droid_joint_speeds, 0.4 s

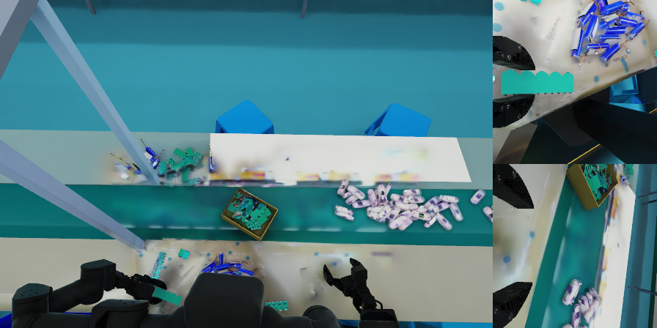R joints 55 -35 -21 -108 -29 4 18, 252 -424 146, 74 19 -65, 25 -97 0, 105. L joints -14 78 -76 -94 -6 -19 -29, 122 314 65, -16 -48 -86, -95 32 -1, 38. Camera 58 -38 1457, 44 0 -90, 1 -100 1

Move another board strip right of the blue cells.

[0.00, 0.00, 0.00, 0.00, 0.00, 0.00, 0.00, 0.00, 0.01, 0.09, 0.02, -0.67, 0.12, 0.63, -0.02, 0.76]
